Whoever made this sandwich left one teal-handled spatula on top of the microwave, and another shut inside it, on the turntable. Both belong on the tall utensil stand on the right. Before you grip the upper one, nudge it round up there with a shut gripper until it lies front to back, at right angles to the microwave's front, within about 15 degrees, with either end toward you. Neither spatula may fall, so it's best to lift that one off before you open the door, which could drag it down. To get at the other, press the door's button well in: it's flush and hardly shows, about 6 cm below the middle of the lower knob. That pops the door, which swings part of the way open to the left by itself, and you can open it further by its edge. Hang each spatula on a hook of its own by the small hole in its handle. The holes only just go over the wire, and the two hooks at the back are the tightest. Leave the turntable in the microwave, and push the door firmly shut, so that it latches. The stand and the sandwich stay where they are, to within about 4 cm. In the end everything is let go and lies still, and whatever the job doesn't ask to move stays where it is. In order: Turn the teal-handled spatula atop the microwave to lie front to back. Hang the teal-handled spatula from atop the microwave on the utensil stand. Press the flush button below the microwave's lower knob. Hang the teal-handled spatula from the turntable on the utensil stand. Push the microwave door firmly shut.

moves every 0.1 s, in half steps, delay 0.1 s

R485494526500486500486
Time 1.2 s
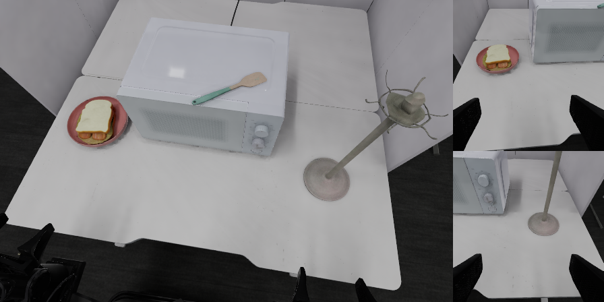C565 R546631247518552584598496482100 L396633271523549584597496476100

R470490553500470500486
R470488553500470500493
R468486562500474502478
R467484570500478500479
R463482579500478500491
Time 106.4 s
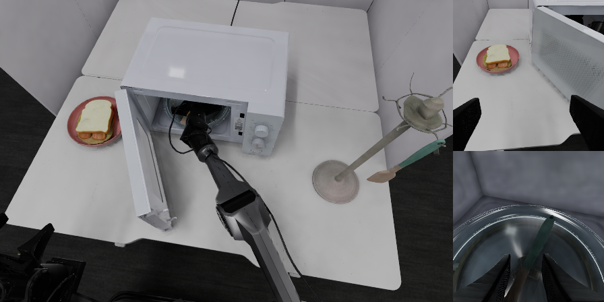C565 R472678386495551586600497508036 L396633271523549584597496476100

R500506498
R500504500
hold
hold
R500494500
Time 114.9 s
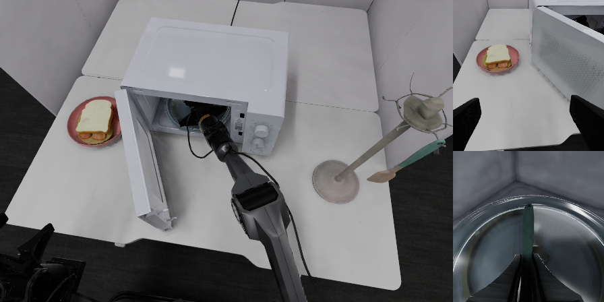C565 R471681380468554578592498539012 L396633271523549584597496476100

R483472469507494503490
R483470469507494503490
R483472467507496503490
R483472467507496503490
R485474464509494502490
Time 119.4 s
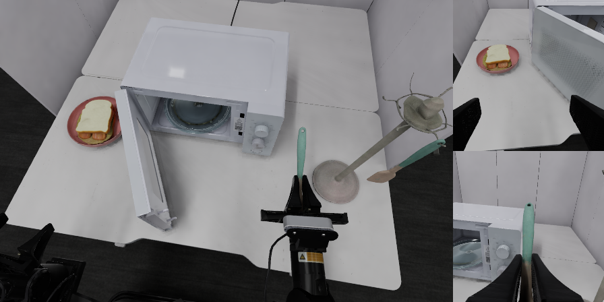C565 R538622292509503600599494492011 L396633271523549584597496476100

R584406462523534491490
R554430475517522492490
R550438476516524489490
R552438473516524489490
R556438472516526487490
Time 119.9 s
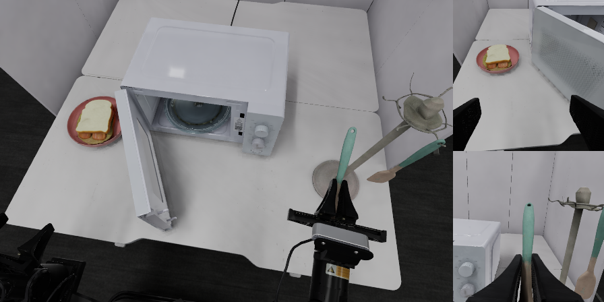C565 R552613286527495596596489473011 L396633271523549584597496476100

R543440479517520492490
R533444481515516493490
R529446482513514493490
R531446481513516493490
R527446482513514493490
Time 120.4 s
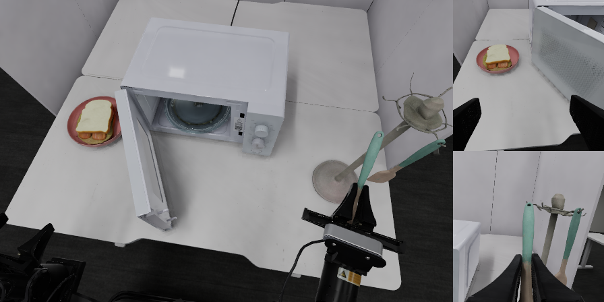C565 R559610283538493592591484461011 L396633271523549584597496476100

R523450483513512493490
R523448483515512493490
R521448483515512495490
R521448483515512493490
R519448484515510495490
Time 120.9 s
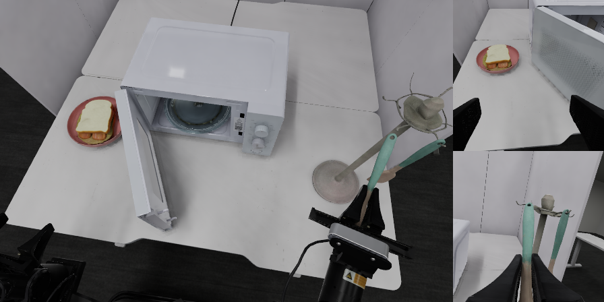C565 R562609281544492590587480456011 L396633271523549584597496476100

R514450487516506497490
R510450490516504497490
R503452493514502497490
R501452494514500497490
R501454494514500497490
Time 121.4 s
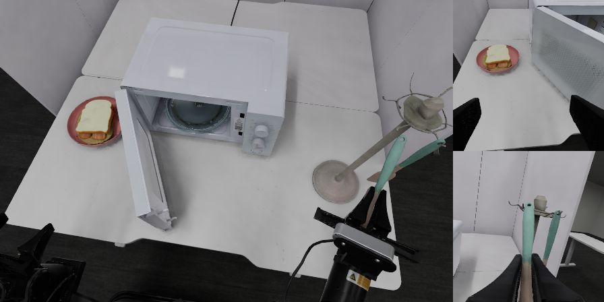C565 R565608280547491588586480453011 L396633271523549584597496476100

R499456494514500497490
R499464494512500498490
R501476494508502498490
R501486496
R502494498
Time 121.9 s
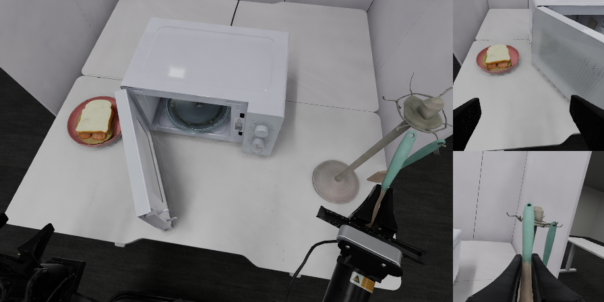C565 R564603280546486587586481452011 L396633271523549584597496476100

hold
hold
hold
hold
hold
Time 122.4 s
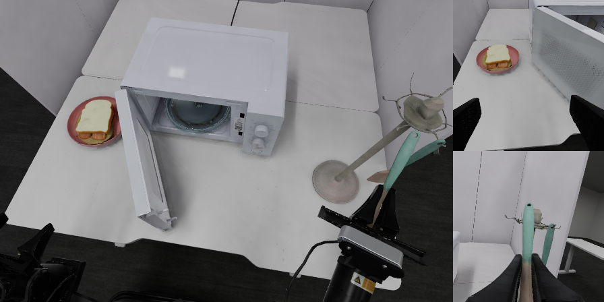C565 R565603279547485587585482451011 L396633271523549584597496476100

R494508509
R489514517
R491516516
R495522515
R495526515
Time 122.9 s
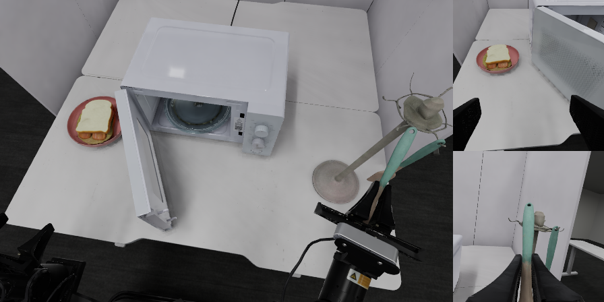C565 R563602281547483587585483451011 L396633271523549584597496476100

R493528516
R493526516
R497528515
R503530514
R500526512
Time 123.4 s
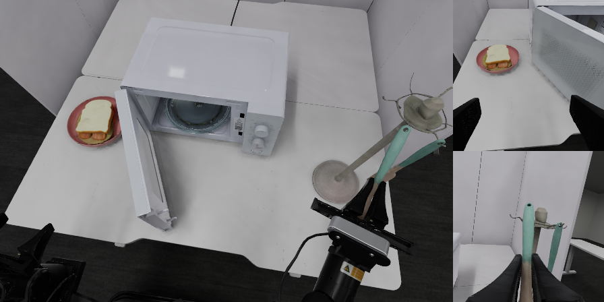C565 R563605283548484586585483450011 L396633271523549584597496476100

R500520508
R499516506
R501514504
R499514504
R499516504
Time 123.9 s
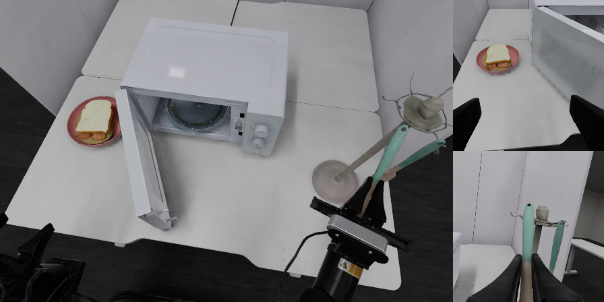C565 R563606284547484587585483450011 L396633271523549584597496476100

R498514502
R498508502
R498504502
hold
hold
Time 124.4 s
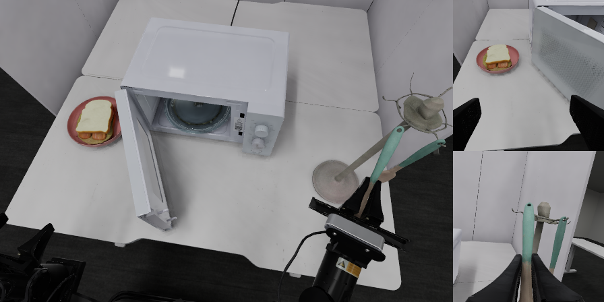C565 R563607284547485587585482451011 L396633271523549584597496476100

hold
R500502502
R500504502
R502506502
R502506502
R502504502
hold
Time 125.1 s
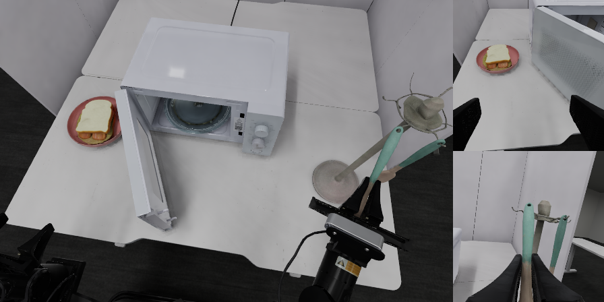C565 R563608285547485587585482451011 L396633271523549584597496476100

hold
hold
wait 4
R500502502
R500504502
hold
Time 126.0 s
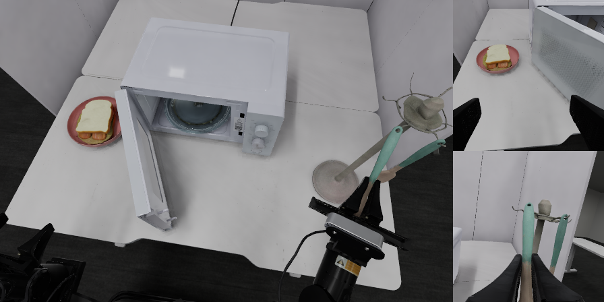C565 R563608285547486587585482451011 L396633271523549584597496476100

hold
hold
hold
hold
hold
hold
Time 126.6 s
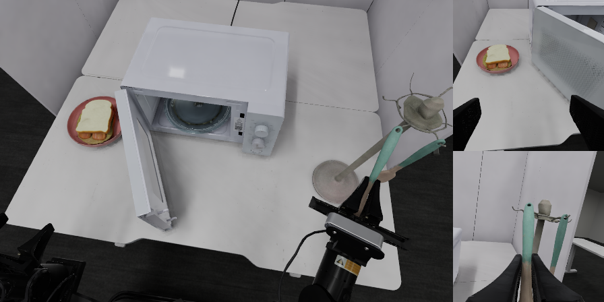C565 R563609285547485587585482451011 L396633271523549584597496476100

hold
R502500500
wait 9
R500498502
hold
hold
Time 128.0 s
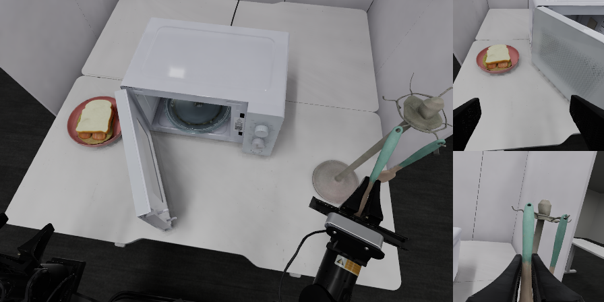C565 R563609285547485587585481451011 L396633271523549584597496476100

hold
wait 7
R502498500
R500498500
R500498500
hold
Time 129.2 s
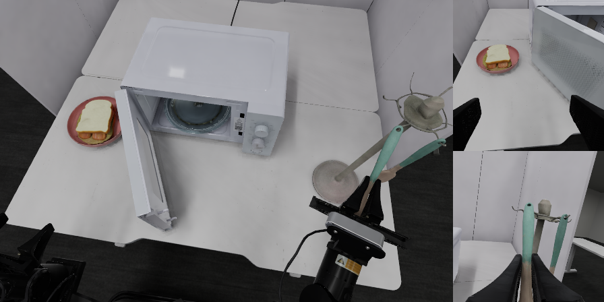C565 R564608285547486587585481451011 L396633271523549584597496476100

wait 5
R500498500
R502498502
hold
hold
R500494500
R500494500
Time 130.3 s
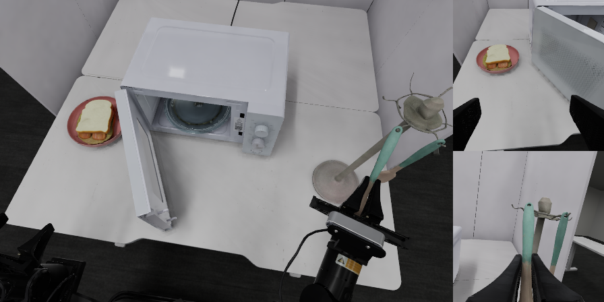C565 R564609285547487587585482451011 L396633271523549584597496476100

R500494500
R500494500
R502496500
R502496500
hold
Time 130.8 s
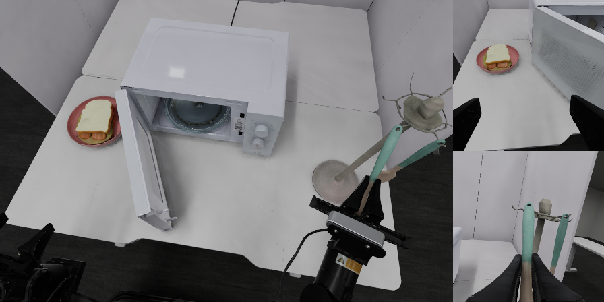C565 R564609286547486587585481451011 L396633271523549584597496476100

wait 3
R500500500
R502502500
R502504502
R502504502
R500504500
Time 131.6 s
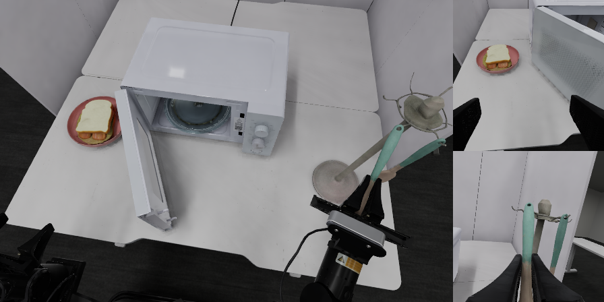C565 R564609286547486587585482451011 L396633271523549584597496476100

R500504500
R500504500
R500504500
R500504500
R500504500
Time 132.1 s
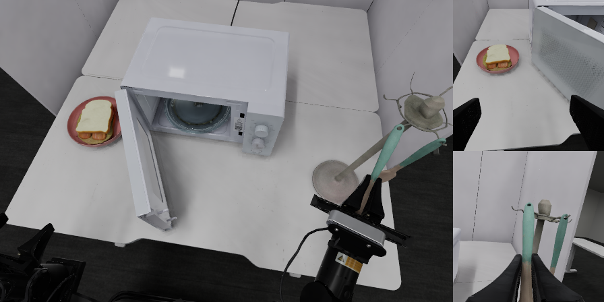C565 R564609286547485587585482451011 L396633271523549584597496476100

R500504500
R500504498
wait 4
R500504500
R500504500
R500504502
R500504502
hold
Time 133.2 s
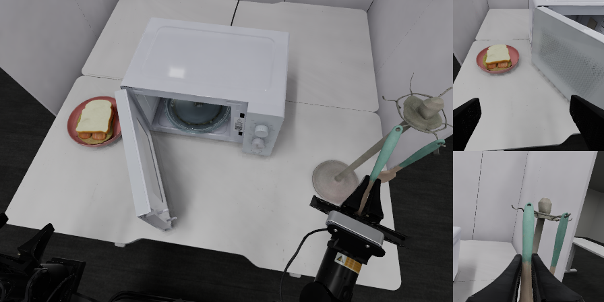C565 R564609286547486587585481451011 L396633271523549584597496476100

hold
hold
hold
hold
hold
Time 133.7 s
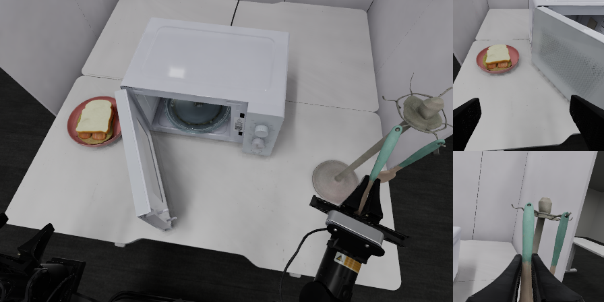C565 R564610286547486587585482451011 L396633271523549584597496476100

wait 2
R502502502501502496490
R505504503502502491490
R507506503502504489490
R505506503502502489490
R505504503502504489490
R507506503502504489490
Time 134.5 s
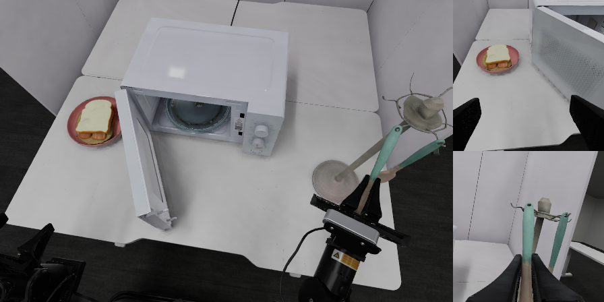C565 R565611287548482586583477449011 L396633271523549584597496476100

R507506503502504489490
R507506503502502489490
R504504501501502494490
hold
hold
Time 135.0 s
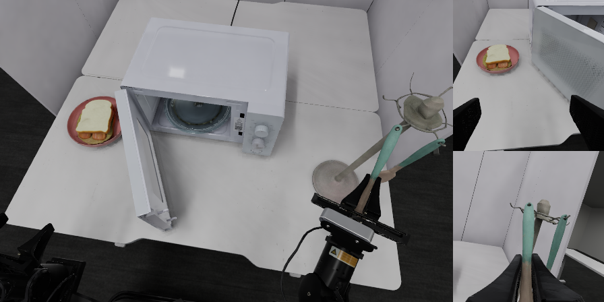C565 R566612287548478585580472447011 L396633271523549584597496476100

hold
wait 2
R502504502
R503504504
R502504502
R502504502
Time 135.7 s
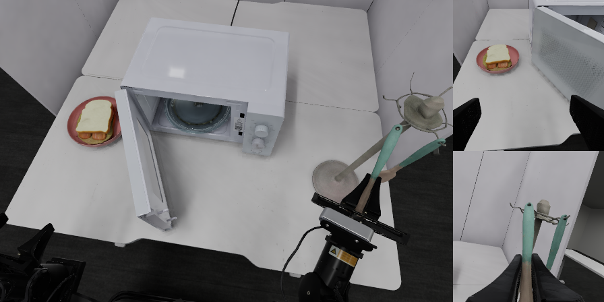C565 R566612287548477585580471447011 L396633271523549584597496476100

R502504502
R502504500
R502504500
R502504500
hold
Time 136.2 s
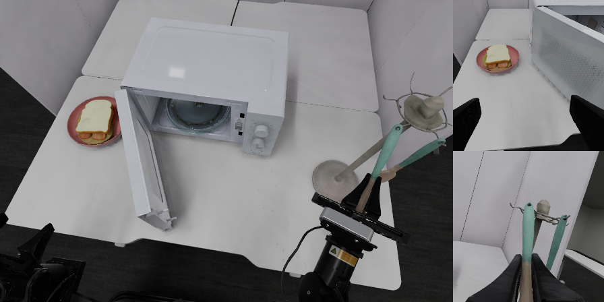C565 R566612288548477585580471447011 L396633271523549584597496476100

hold
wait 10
R500502502498500500509
hold
hold
hold
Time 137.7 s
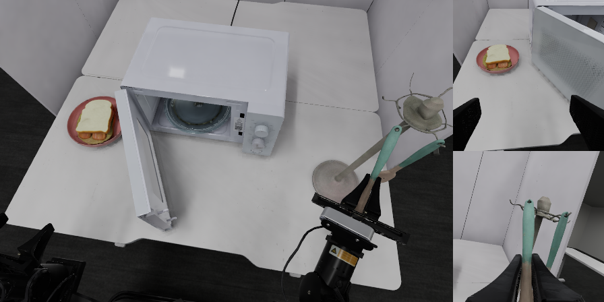C565 R567613288548479585580471447012 L396633271523549584597496476100

R498494500
R497498505500504502500
R498502509497508505500
R500502510495512507500
R502504512494512509500
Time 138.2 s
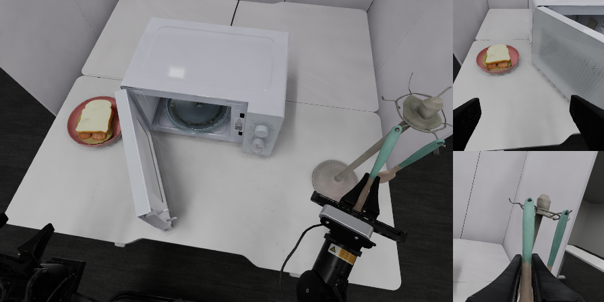C565 R567613288551481584580473446012 L396633271523549584597496476100

R503506514494512509500
R503504514496512509500
R503504514496512509500
R505502513496512509500
R505502513496512511500
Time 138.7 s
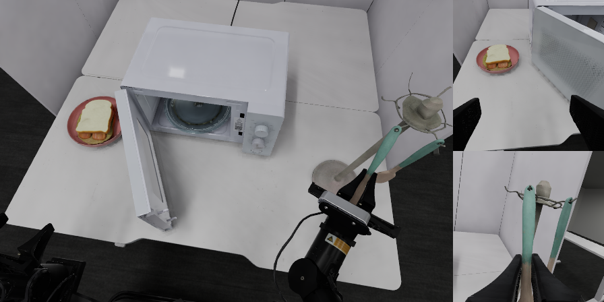C565 R567616291559490581577477441012 L396633271523549584597496476100

R505502513496512511500
R503502516496512511500
R503504516494510511500
R500502510495506507500
R499498506
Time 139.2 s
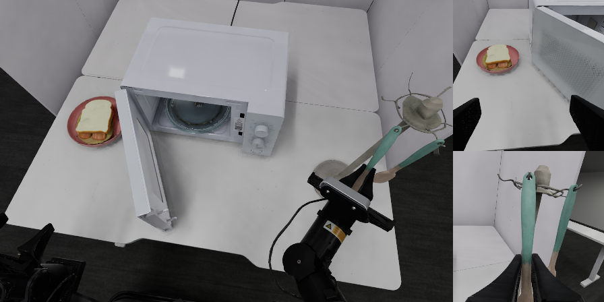C565 R569618294565499576574482436012 L396633271523549584597496476100

R497498505
R496498503
R495496503
R495496503
R496498503
R496498503
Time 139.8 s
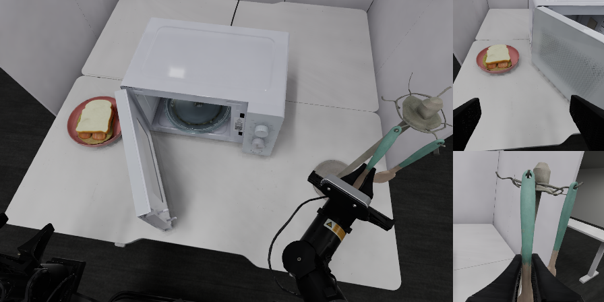C565 R569618295566501575574482435012 L396633271523549584597496476100

R496498503
R496498503
R498496502
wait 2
R501500506500504502500
R502502512501506506500
R504504509501506506500
R506504509502508510500
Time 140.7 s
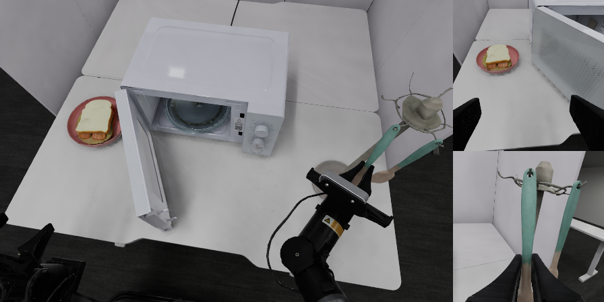C565 R569618296567502574573482434012 L396633271523549584597496476100

R506504511502508512500
R506504509502508510500
R508504509502508512500
R508504511504508511500
R508504511504508511500
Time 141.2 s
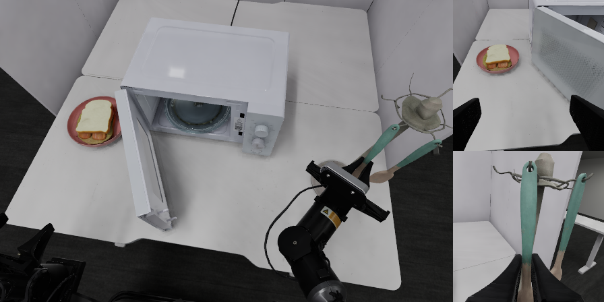C565 R569619299570506571571486431012 L396633271523549584597496476100

R508504511504508511500
R510504510502508512500
R510504508502508512500
R510506510503508514500
R509506513503506514500
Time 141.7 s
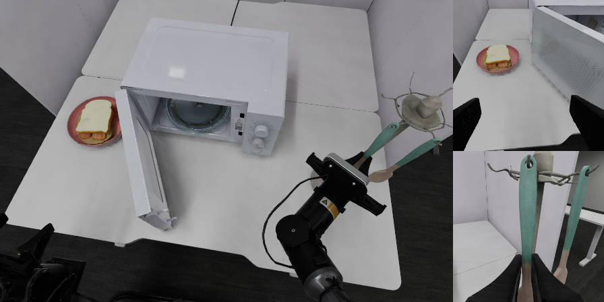C565 R570619302572509569569492428012 L396633271523549584597496476100

R508506511503506514500
R509506504502504510500
R508508500501504506500
R508508498
R508506498
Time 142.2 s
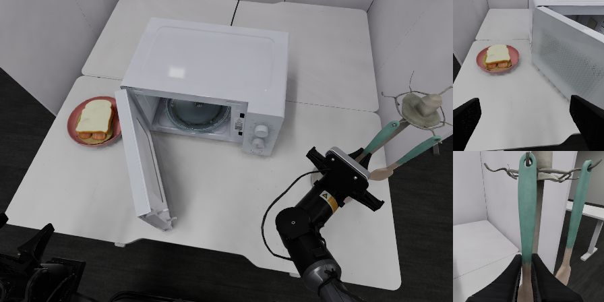C565 R570619304573511567568496427012 L396633271523549584597496476100

R507506496
R507506496
R505504497
R500500500500500500500
R500500500
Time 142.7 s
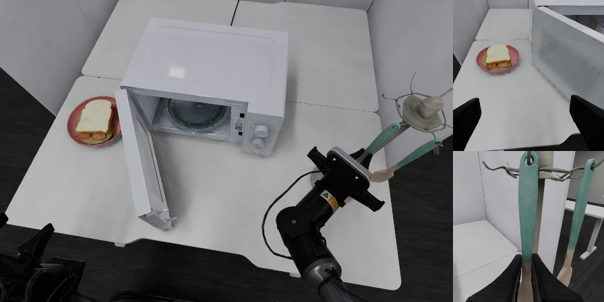C565 R571620304574512567567496426012 L396633271523549584597496476100

hold
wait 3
R497500496 L516504507493514504490
R494500493 L531506514485528505490
R495500495500500500529 L547508521479538508484
R497498495500502500529 L552504524477540509488
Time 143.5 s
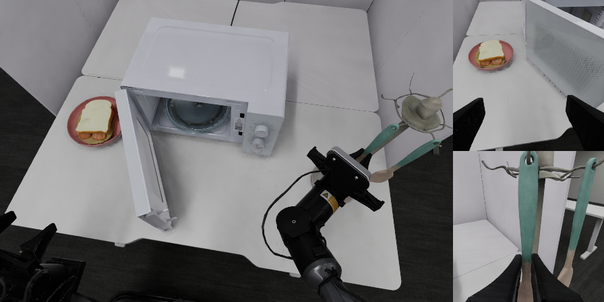C565 R571620304573512567567496426018 L399635272529555578595496468088

R497498495502500500516 L557500527478540513481
R497494495 L561500528480538512485
R487494486502498500500 L566504534480538514476
R475494479500496500500 L574504534480540514482
R473490469500492500500 L581504537484538513470
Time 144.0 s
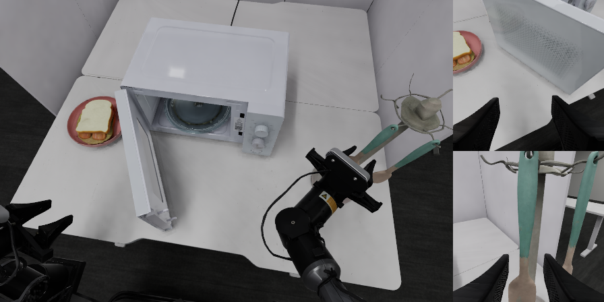C565 R569621303573514567568497427040 L410637277542571557582496443054

R476488460500488500500 L583504538486536511477
R480488463500488500500 L570504533491528508489
R478488464500484500500 L568504533495526507472
R477490466500482500500 L568504531497524507473
R479492468500480500500 L563502530497520505488
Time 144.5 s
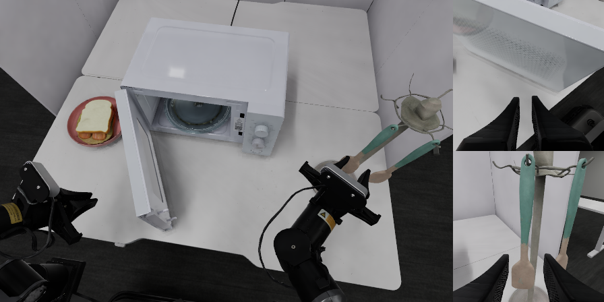C565 R565620297567515573574497433040 L424639284546580539568496427006

R482494471500482500500 L554500526499518504500
R485494477500486500500 L545500519498514502500
R483494477502486500500 L529498511500510500500
R485494478504486499500 L517496505
R485494478504486499500 L511496502
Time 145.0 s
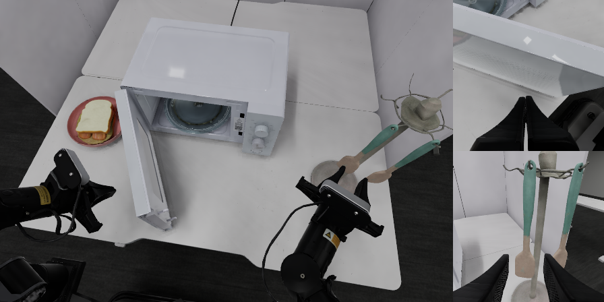C565 R561619291559516580581497441040 L432641288546583532561497421000

R486494480504488499500 L509494502
R486492482504488499500 L509494502
R488494482502488500500 L506494501
R490494482502488500500 L506496501
R491496487502490500500 L504498499
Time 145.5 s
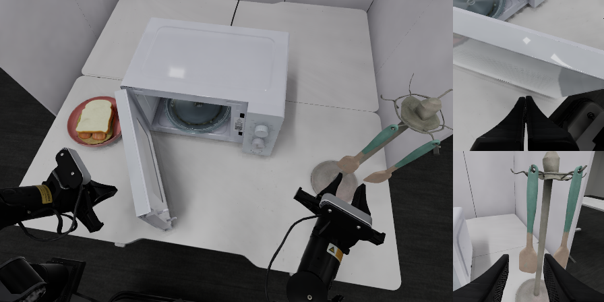C565 R559619288552514584585498448040 L433640288547582532560497420000

R494498493502494500500
R497498496
R497496496
R497494496
R499494496
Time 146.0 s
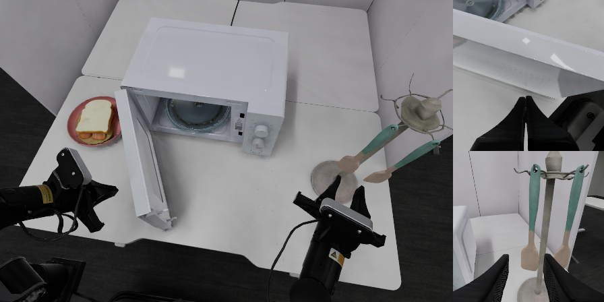C565 R558619287550515586587498450040 L433640288547582532560497420000

R499496496
hold
hold
hold
hold
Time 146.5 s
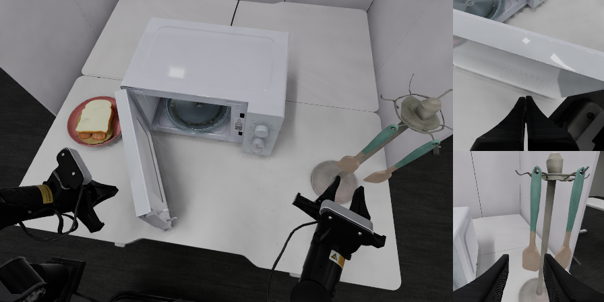C565 R558618287549514586587498451040 L433640288547582532560497420000

hold
L520500508
L542500514
L562498524502498498500
L573502528504496497500
L549502523504496499500
L552500524505496497500
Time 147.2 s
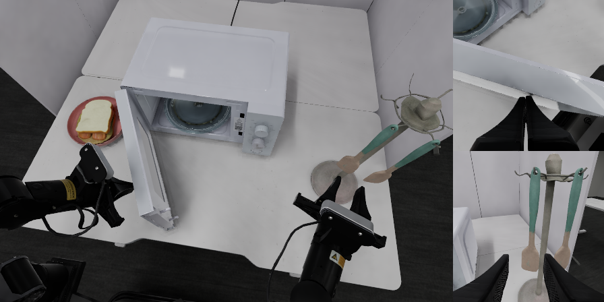C565 R558618287549514586587498451040 L444641291548582531559496420000

L561500530507498494500
L559502529507498494500
L564500534509500492500
L567502539508502490500
L558502535509502492500
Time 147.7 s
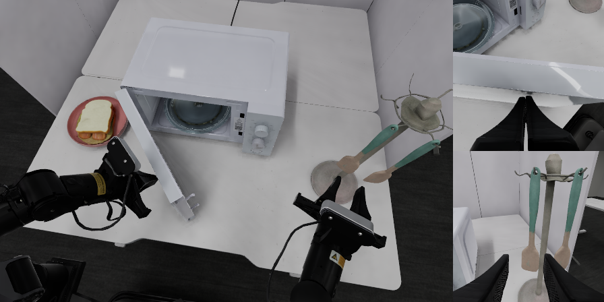C565 R558618287549514586587498451040 L456642296551579534560496420000

L559502541510502490500
L563504546512500487500
L554504544510500490500
L555502548512500487500
L558502554512498487500
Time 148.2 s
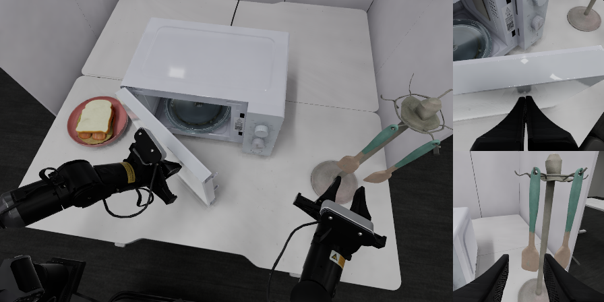C565 R558618287549514586587498451040 L469644305556574538559497419000

L549502549510498488500
L548502556512494487500
L548502564512490487500
L540502557510490488500
L532502555511486492500
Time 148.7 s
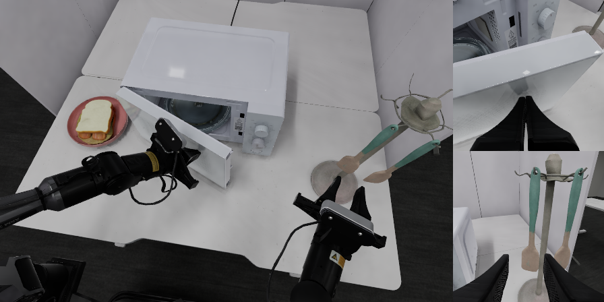C565 R558618287549514586587498451040 L480647315560566544561497421000

L521500545509484492500
L520500547509480492500
L517496535507486494500
L516496529507488494500
L515498534507486494500
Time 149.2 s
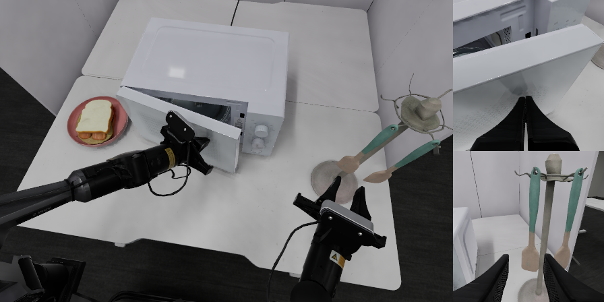C565 R558618287549514586587498451040 L485648325558561554570498428000

L514500540507480494500
L511500543507480496500
L502498532508484498500
L500498529506486499500
L499498527506488499500
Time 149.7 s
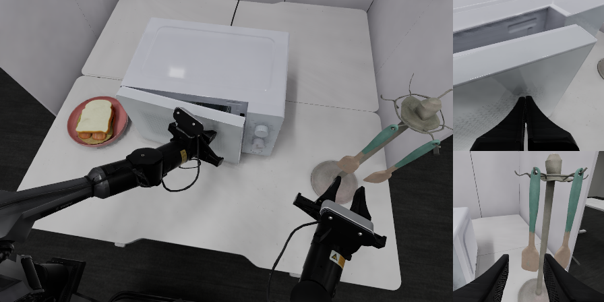C565 R558618287549514586587498451040 L489649330555557561576497435000

L499496527506488499500
L497496527506488501500
L497496525506488501500
L495496526506488501500
L493496526506488501500
